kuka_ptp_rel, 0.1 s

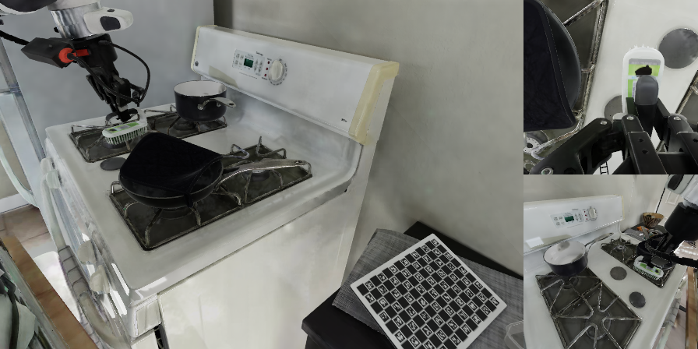R joints -17 -35 49 -154 25 134 8, 369 189 153, 17 -5 -98, -4 100 -5, 20. Camera 72 -467 409, 66 54 -53, 65 -76 4

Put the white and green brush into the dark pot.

PTP_REL {A1 -0.11, A2 -0.92, A3 -0.65, A4 0.95, A5 -0.13, A6 -1.86, A7 0.94}
GRIP(0.3)
